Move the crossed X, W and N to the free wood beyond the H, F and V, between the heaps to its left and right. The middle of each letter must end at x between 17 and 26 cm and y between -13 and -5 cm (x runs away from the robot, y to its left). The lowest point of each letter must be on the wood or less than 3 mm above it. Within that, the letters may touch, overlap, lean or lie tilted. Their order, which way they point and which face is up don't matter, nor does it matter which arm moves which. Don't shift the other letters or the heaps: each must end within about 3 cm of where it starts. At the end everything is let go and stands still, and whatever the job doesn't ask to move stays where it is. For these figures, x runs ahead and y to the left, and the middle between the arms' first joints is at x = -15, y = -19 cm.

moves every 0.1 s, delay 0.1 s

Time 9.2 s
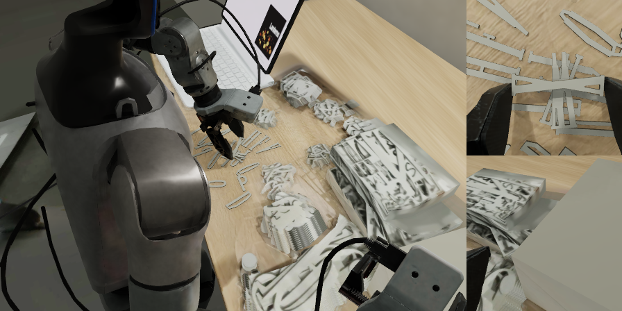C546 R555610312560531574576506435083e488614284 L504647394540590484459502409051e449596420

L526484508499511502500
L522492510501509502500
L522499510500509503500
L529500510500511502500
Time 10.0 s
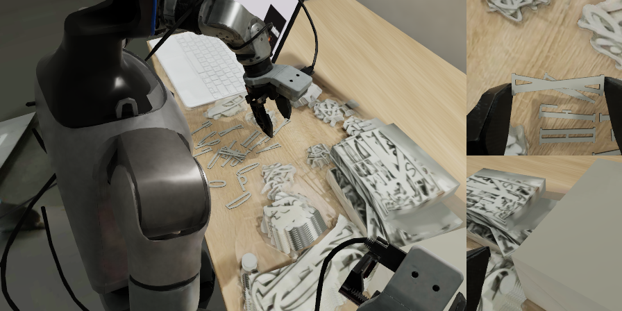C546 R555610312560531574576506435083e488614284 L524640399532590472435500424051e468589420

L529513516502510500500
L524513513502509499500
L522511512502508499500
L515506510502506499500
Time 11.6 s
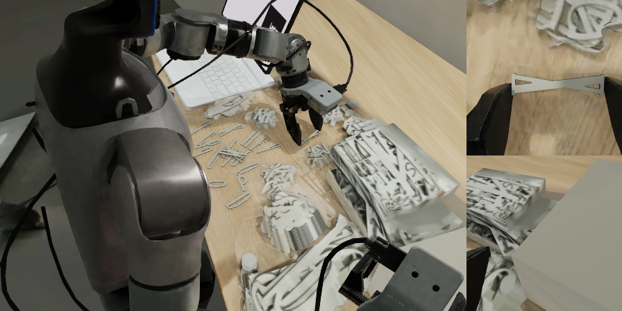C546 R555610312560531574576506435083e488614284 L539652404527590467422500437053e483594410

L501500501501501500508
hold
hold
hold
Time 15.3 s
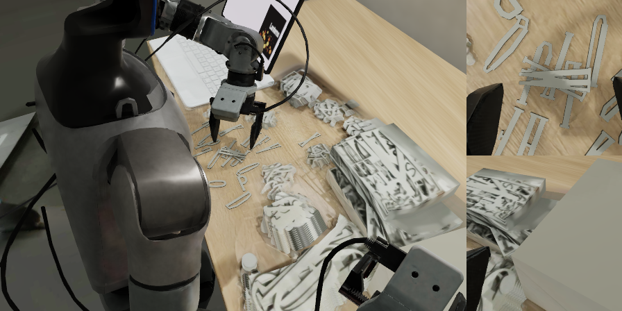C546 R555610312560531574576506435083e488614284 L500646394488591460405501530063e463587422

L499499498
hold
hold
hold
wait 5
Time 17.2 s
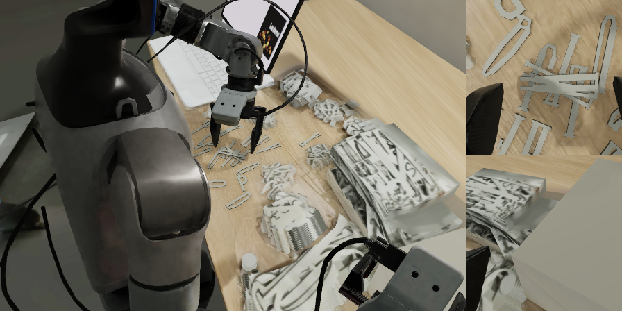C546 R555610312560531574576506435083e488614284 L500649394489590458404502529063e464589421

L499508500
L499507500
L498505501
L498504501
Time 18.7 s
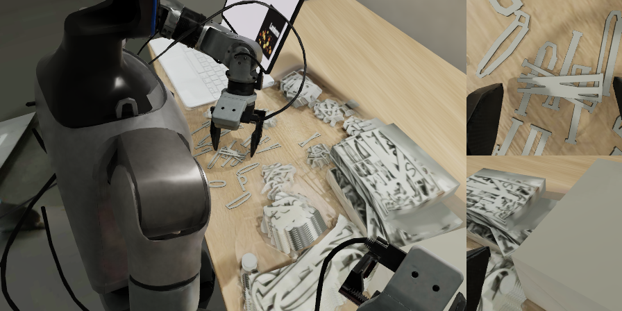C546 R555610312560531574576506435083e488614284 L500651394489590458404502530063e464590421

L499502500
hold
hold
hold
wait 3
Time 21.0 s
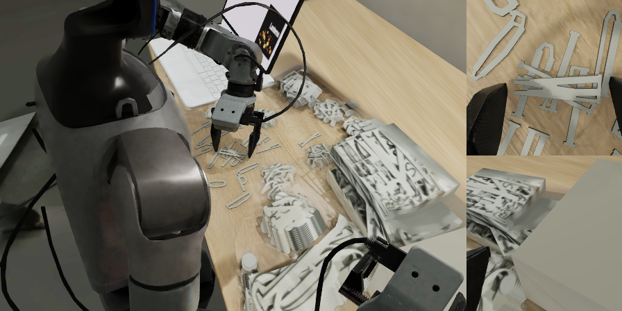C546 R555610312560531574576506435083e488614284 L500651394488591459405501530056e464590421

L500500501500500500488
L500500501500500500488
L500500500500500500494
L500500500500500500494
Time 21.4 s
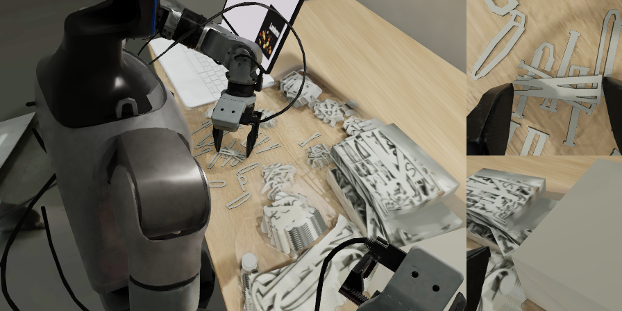C546 R555610312560531574576506435083e488614284 L500651394488591459405501530050e464590421

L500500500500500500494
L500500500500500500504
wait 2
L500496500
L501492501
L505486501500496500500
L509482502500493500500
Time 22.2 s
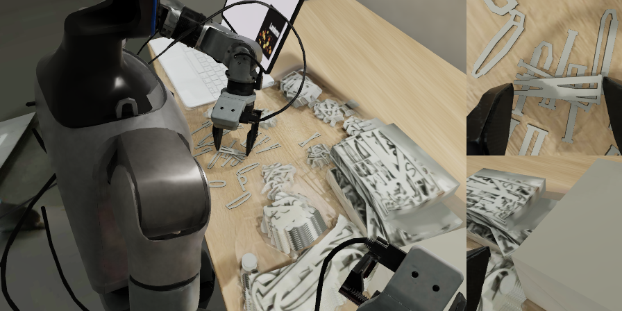C546 R555610312560531574576506435083e488614284 L500650394488591460405501530050e464589421

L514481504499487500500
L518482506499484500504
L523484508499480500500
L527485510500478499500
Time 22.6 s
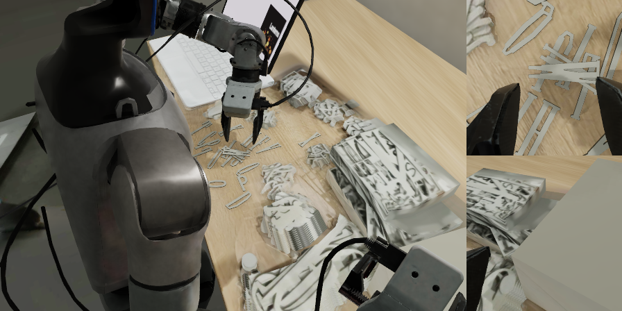C546 R555610312560531574576506435083e488614284 L504644396494591458401500516041e464587421

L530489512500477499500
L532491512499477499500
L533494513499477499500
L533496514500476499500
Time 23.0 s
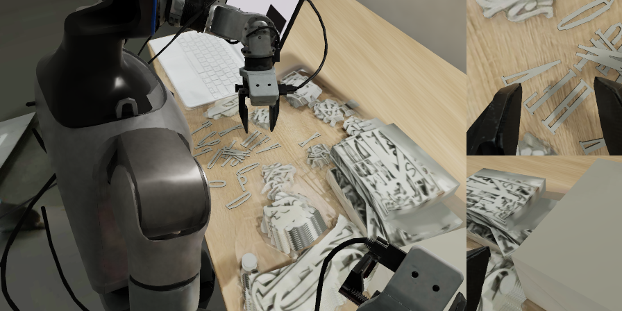C546 R555610312560531574576506435083e488614284 L514642399504591458401500490040e467586421

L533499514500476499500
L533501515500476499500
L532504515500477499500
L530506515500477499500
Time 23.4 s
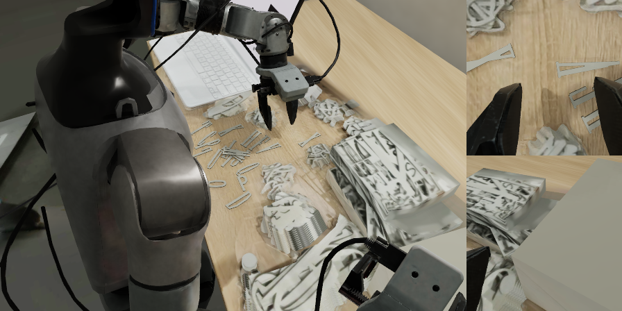C546 R555610312560531574576506435083e488614284 L525643403515591461407499463040e473588419

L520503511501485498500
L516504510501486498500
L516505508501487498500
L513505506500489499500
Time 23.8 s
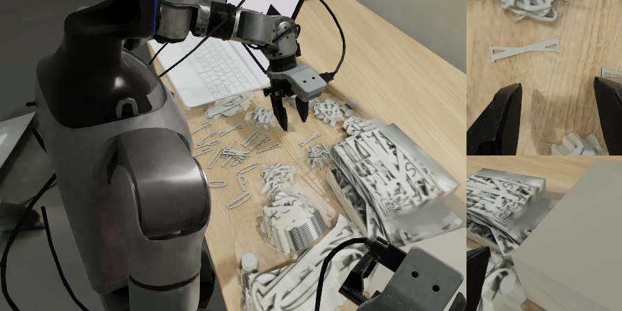C546 R555610312560531574576506435083e488614284 L532646406523591465416500446040e477590416

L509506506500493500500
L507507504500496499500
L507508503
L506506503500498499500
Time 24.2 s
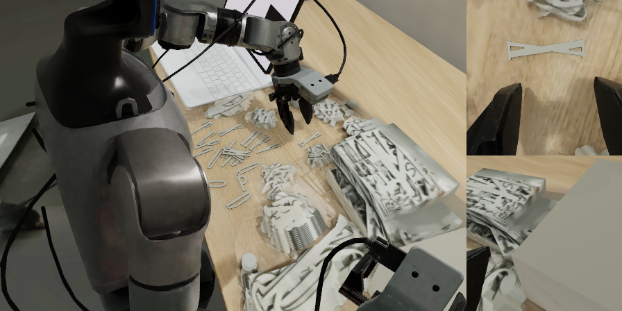C546 R555610312560531574576506435083e488614284 L534649408525591467421500439040e479591414

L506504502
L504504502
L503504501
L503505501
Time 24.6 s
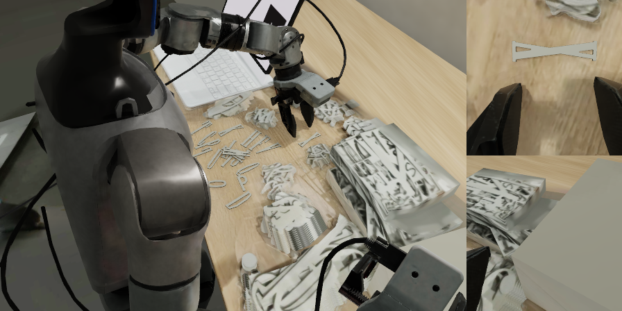C546 R555610312560531574576506435083e488614284 L535651408526591466422499437040e481593413

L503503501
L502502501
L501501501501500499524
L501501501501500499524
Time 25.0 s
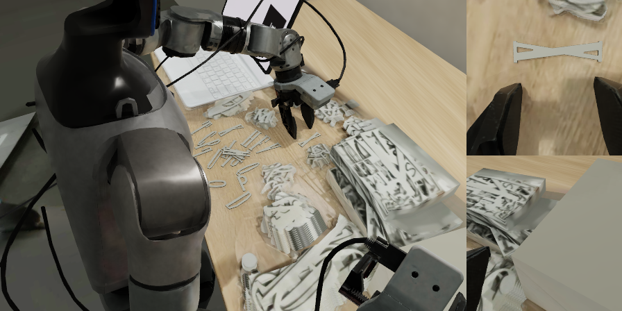C546 R555610312560531574576506435083e488614284 L536652408527590466422500437045e481594412

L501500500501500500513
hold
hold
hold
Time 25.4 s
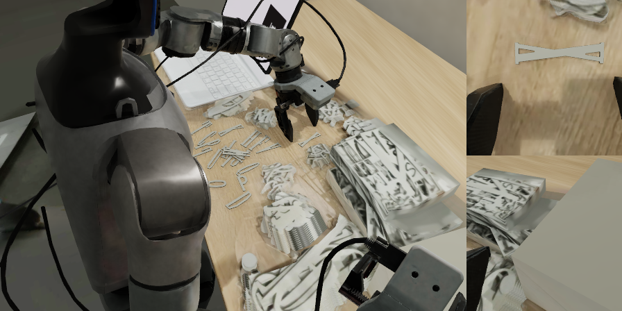C546 R555610312560531574576506435083e488614284 L536652408527590466422500437063e481594412

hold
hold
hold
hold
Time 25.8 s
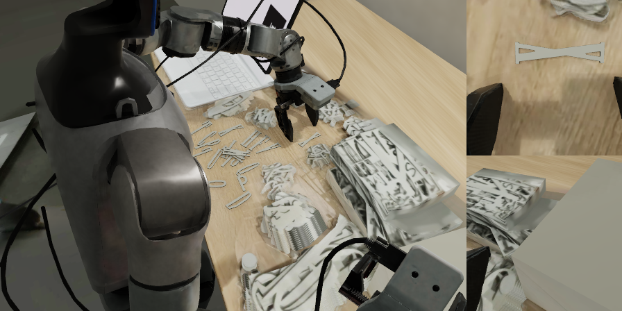C546 R555610312560531574576506435083e488614284 L536652408527590467422500437063e481594412

hold
L499495500
L499490500
L496483497500506499500
L492478496500510499500
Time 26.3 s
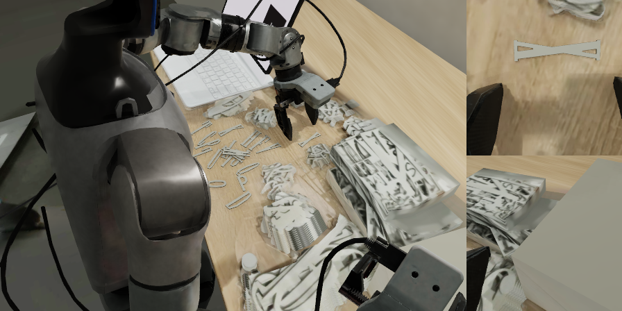C546 R555610312560531574576506435083e488614284 L535651408526591468422501438063e480592413

L485478491500516500500
L480479486500520500500
L475484484500523500500
L473488483501523500500
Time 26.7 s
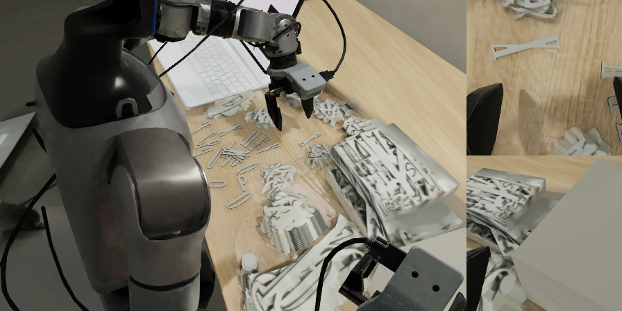C546 R555610312560531574576506435083e488614284 L529644406520591464412500453063e476588417

L472492482501523500500
L470495482501523500500
L470498482502523500500
L470501482502523500500
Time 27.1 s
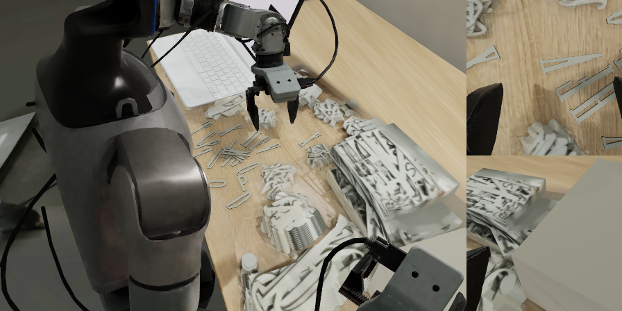C546 R555610312560531574576506435083e488614284 L519641401509592463402500478063e470586420

L472503484503522500500
L475504487502519500500
L480504489502516499500
L484504491501512499500
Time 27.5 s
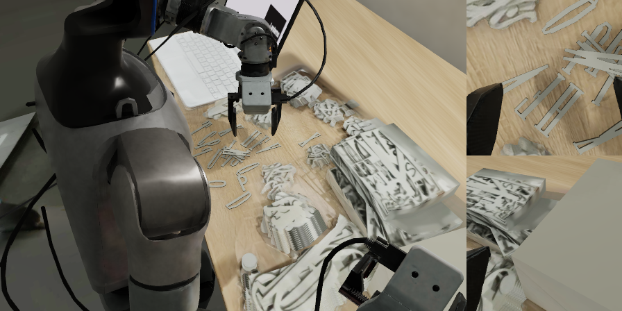C546 R555610312560531574576506435083e488614284 L509643397499594465400500503063e466585421

L487503493501510499500
L490503495501508500500
L492503496501506500500
L493503496501505500500
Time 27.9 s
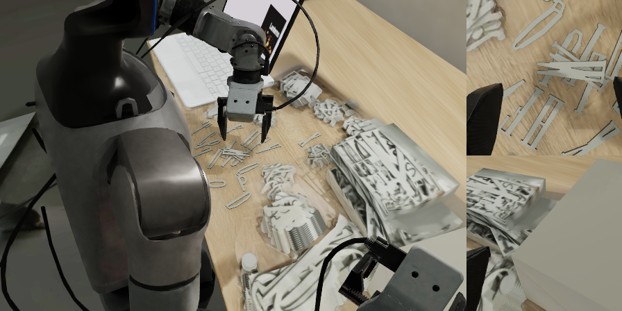C546 R555610312560531574576506435083e488614284 L505644395495595468401500515063e464584422

L493503496500504500500
L493503497500503499500
L493503497500503499500
L495502497
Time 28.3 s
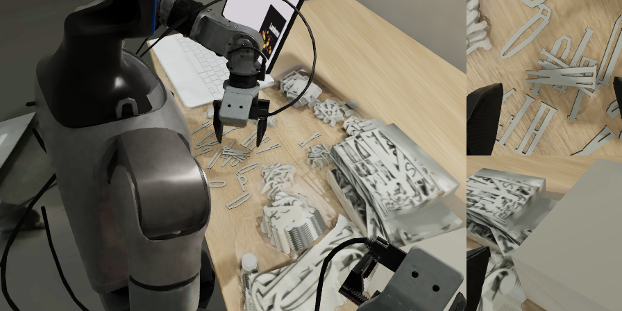C546 R555610312560531574576506435083e488614284 L502645394494595470402500519063e464585422

L497501498
L498501499
hold
hold
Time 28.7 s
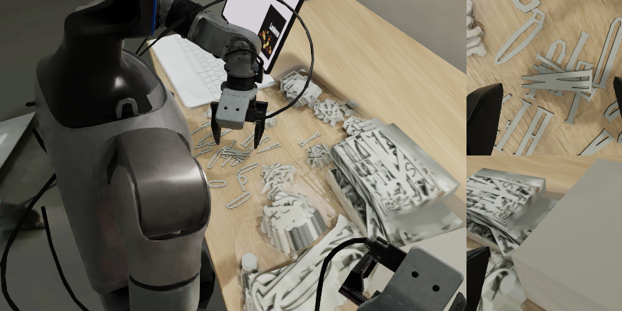C546 R555610312560531574576506435083e488614284 L502645394494595470402500521063e463585422

hold
hold
hold
hold
hold
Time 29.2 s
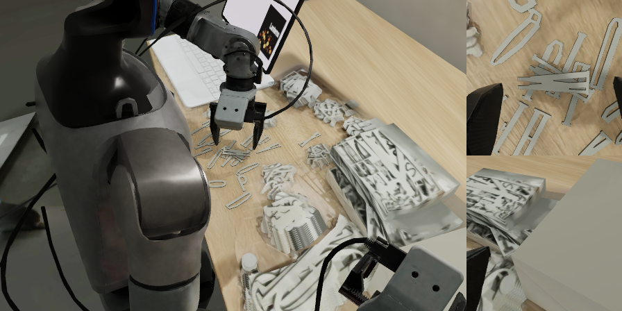C546 R555610312560531574576506435083e488614284 L501646394494595470402500521063e463585422

hold
hold
hold
L501505501500499500500
L501509502
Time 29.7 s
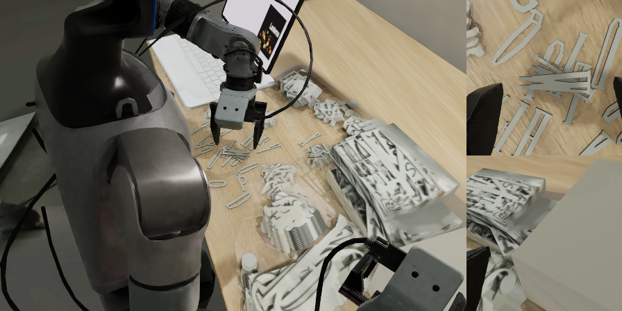C546 R555610312560531574576506435083e488614284 L501646393494595470402501521063e463585422

L501511502500498500500
L500510501
L499507501
L499507500
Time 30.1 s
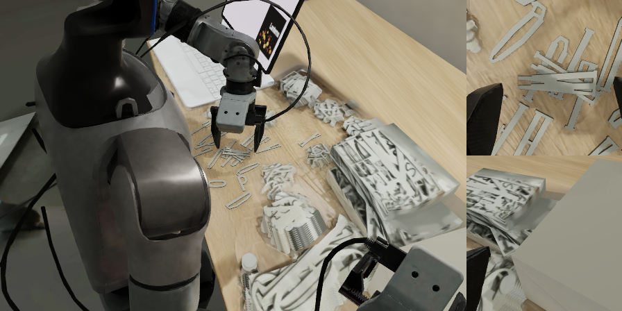C546 R555610312560531574576506435083e488614284 L502649394496595470402501519063e463586422

L499508499
L499509499
L499507500
L499506500
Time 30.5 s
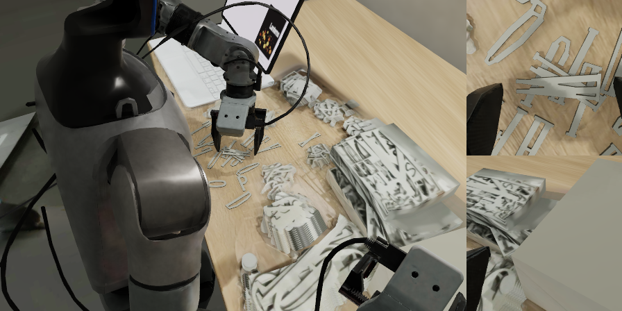C546 R555610312560531574576506435083e488614284 L502651394496595469402501519063e463587422

L499504499
L499503499
L499502499
L499502499
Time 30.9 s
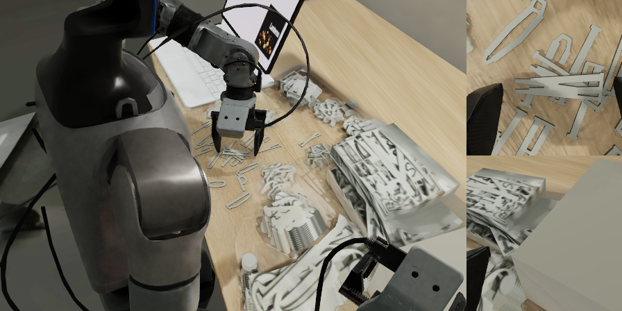C546 R555610312560531574576506435083e488614284 L502652394496595470402501519063e463588421

L499502499
L499502499
L499502499
L498502499
L498502499
L498502499
L498502499
L498501499
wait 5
L499500499500499501494
L500500499500499501494
L500500499500499501488
L501500499499500500488
L502500499499500499488
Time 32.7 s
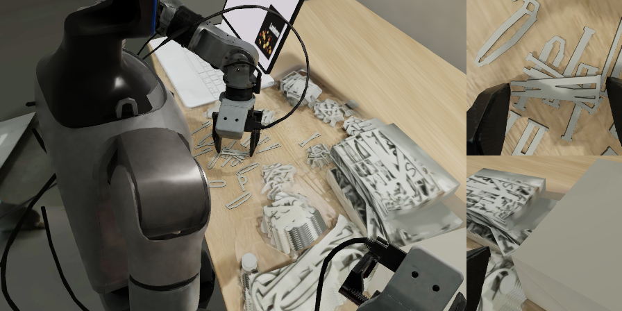C546 R555610312560531574576506435083e488614284 L501652394493595470402499519052e463588421

L503500499499500499488
L503500499500499499494
L503500499500499499494
L503500499500499499494
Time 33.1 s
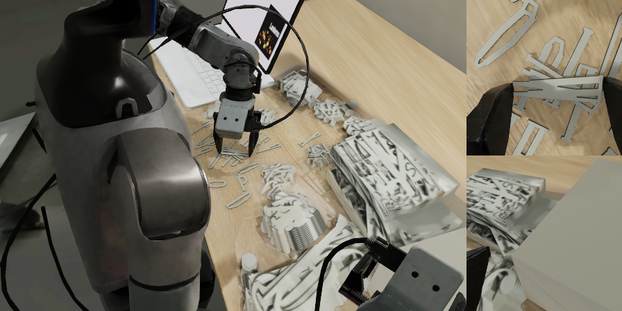C546 R555610312560531574576506435083e488614284 L501652394493595470402499519050e463588421

L503500499499499499504
L503499499
L503500499
L503500499
L502500499
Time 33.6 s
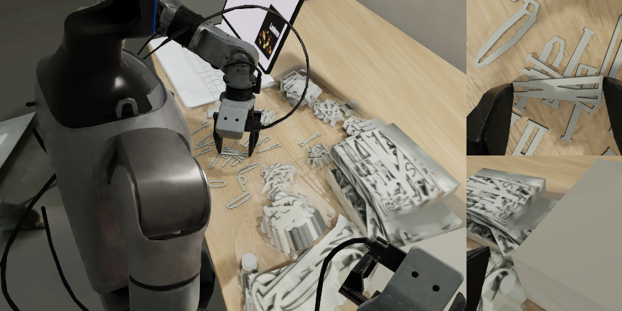C546 R555610312560531574576506435083e488614284 L501652394493595470402499519050e463588421

L502500499
L503500499
L502500499
L502500499
L502500499
L502500499
L502500499
L502500499
L502497499
L502494499
L502484499
L502476501
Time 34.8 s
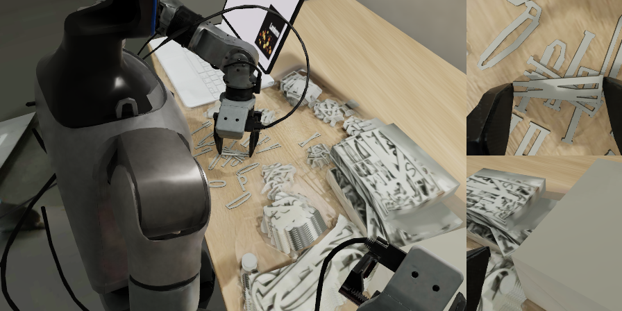C546 R555610312560531574576506435083e488614284 L501651394494595469402500518050e463587421

L502480501
L501490500
L501496501
L502497502
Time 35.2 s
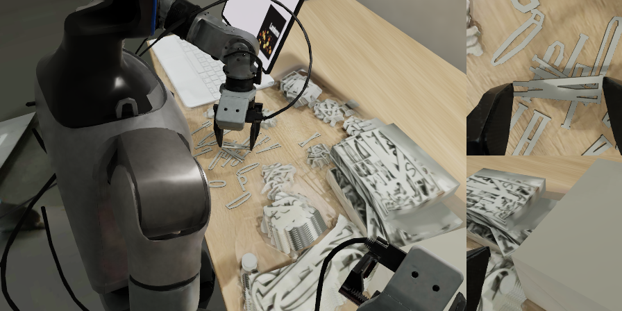C546 R555610312560531574576506435083e488614284 L501646393494595469402500518050e463585422

L502497502
L502497502
L502497502
L502497502
L502497502
L502497502
L501497501
L501498501
hold
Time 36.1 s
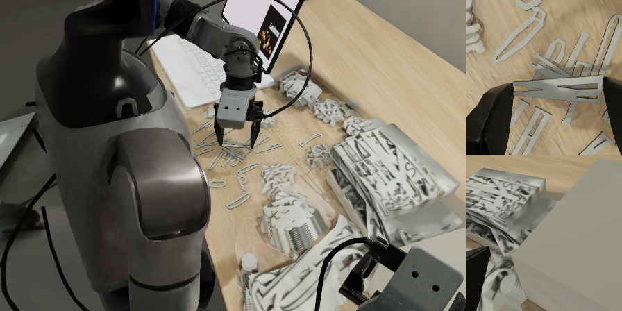C546 R555610312560531574576506435083e488614284 L502646394495595469402500518050e463585422

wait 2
L504497502501498499500
L508496503500496500500
L515494507500489500500
L522493510500484500500
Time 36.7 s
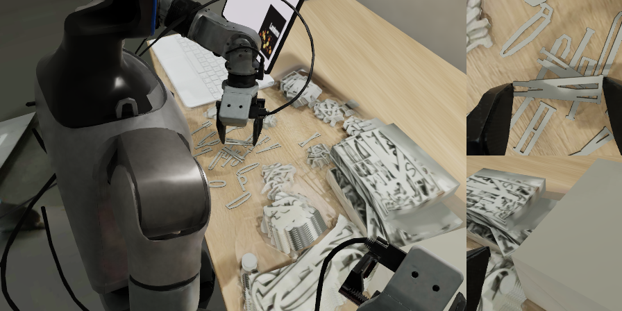C546 R555610312560531574576506435083e488614284 L503645395496595469401501515050e463585422

L528492512500480500500
L531492514500478500500
L532494516500477500500
L532496517500476500500
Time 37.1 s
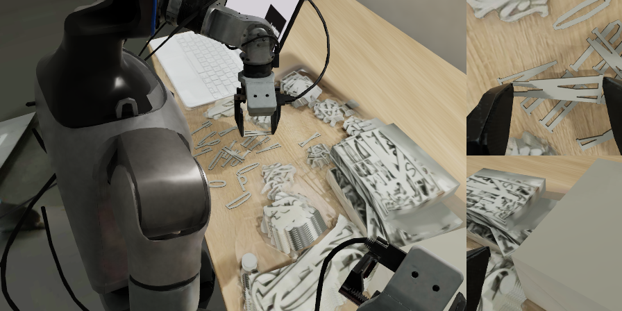C546 R555610312560531574576506435083e488614284 L513642398503595469400501492050e468585421

L533498517500476500500
L533500518501476500500
L532503518501476500500
L530506518501477500500
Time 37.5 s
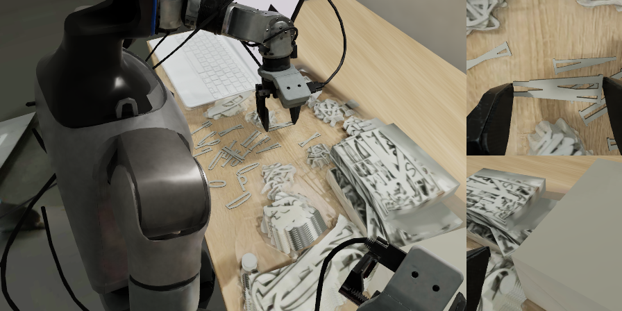C546 R555610312560531574576506435083e488614284 L524642403510595470406500465050e474586418

L520504514501484500500
L516507512501486499500
L515509510501487499500
L513508507501490499500
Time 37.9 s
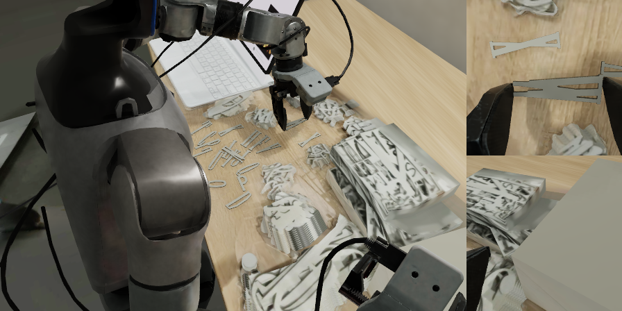C546 R555610312560531574576506435083e488614284 L532645406516595473415499447050e480588415

L508509507501492500500
L505510505501495500500
L504510503501496500500
L504508503
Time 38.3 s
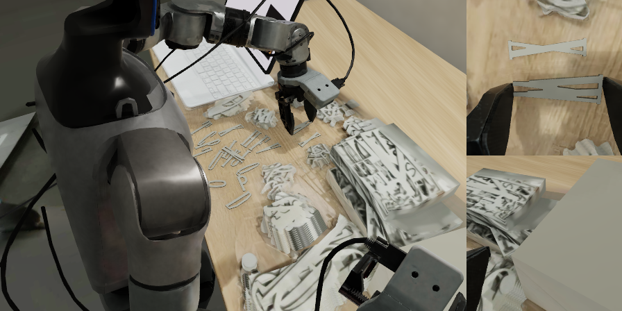C546 R555610312560531574576506435083e488614284 L535648408518595475421499439050e482590412

L504506503
L503506502
L501507502
L501507502
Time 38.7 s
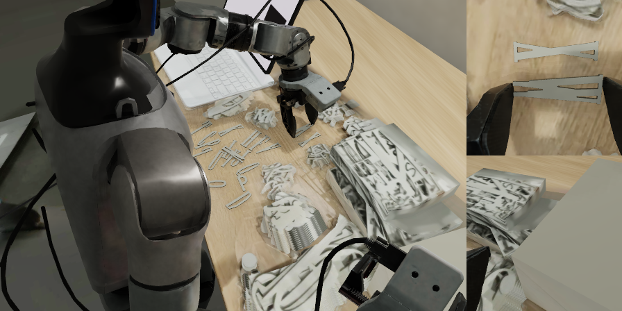C546 R555610312560531574576506435083e488614284 L536651408519595475422499438050e484591411

L501505502
L501504502
L500503501502500500514
L500502501502500500514
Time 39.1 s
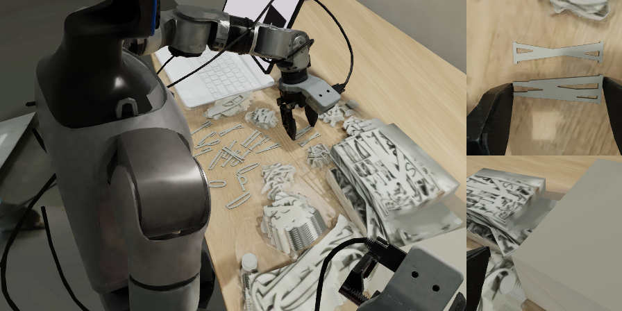C546 R555610312560531574576506435083e488614284 L536652408520595474422499437052e484592410

L500501501502501500509
L499501502
L499501502
L499501502
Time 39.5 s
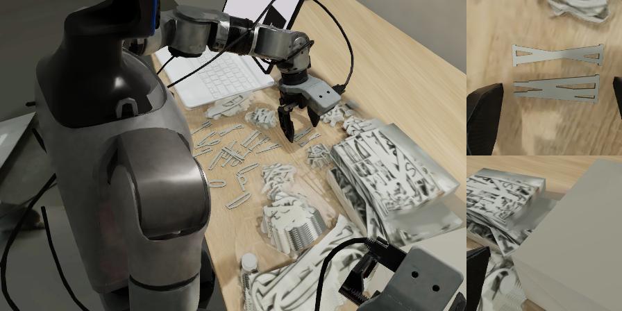C546 R555610312560531574576506435083e488614284 L536652408520595475422500438063e484593410

L499501502
L499501502
L500501502
L499501503
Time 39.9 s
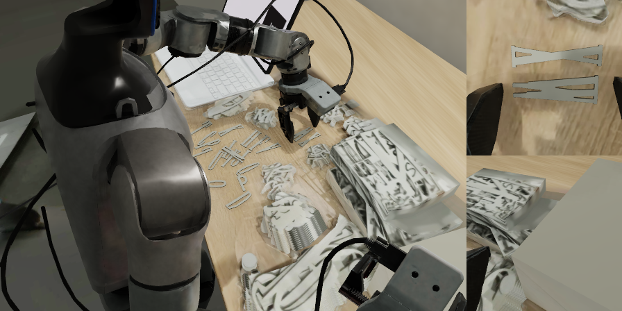C546 R555610312560531574576506435083e488614284 L536652408520595475422500438063e484593410

L499501503
L499501502
L500501502
L500501502
L499501502
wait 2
L499501502
L499501502
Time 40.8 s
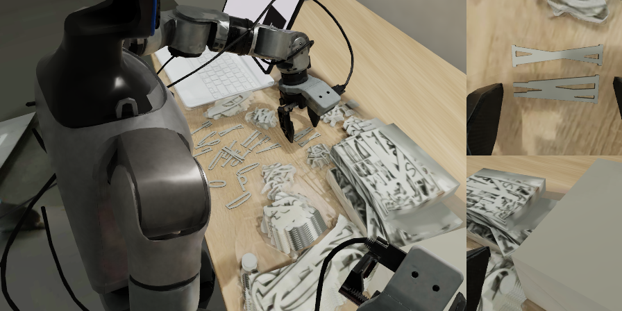C546 R555610312560531574576506435083e488614284 L536652408520595475422500438063e484593410

L499501502
L499501502
L500501502
hold
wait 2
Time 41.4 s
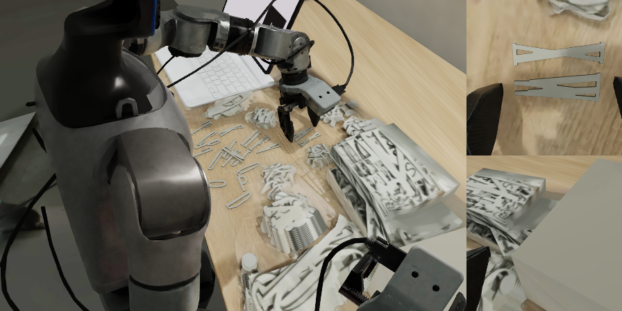C546 R555610312560531574576506435083e488614284 L536652408520595475421500438063e484592410

hold
L499495500
L499490499
L496485497499505500500
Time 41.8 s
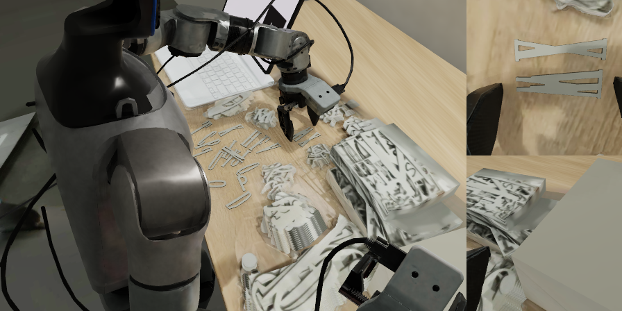C546 R555610312560531574576506435083e488614284 L535652409519595477422501438063e484592411

L496481494497510499500
L492481492496516498500
L490482489496520497500
L488484487496523497500
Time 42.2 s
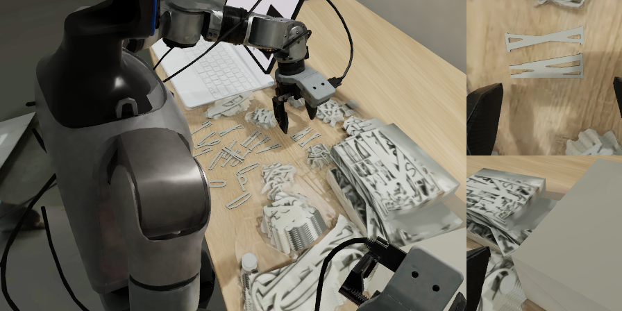C546 R555610312560531574576506435083e488614284 L533647409517595473415500447063e481589414

L486486486496524498500
L485488487496524498500
L483490487496523498500
L482492487496523498500
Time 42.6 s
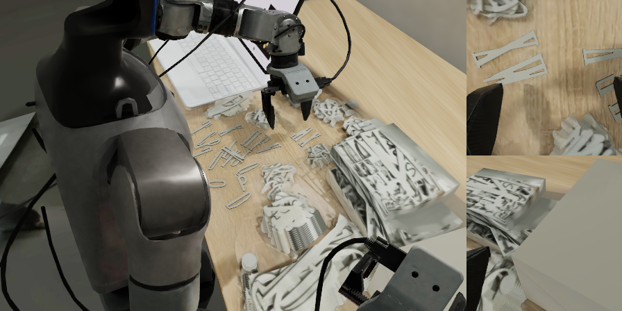C546 R555610312560531574576506435083e488614284 L527643406510594467404500471063e477588416

L481494487496523499500
L481495487496524499500
L481496487496524499500
L481497488496523499500
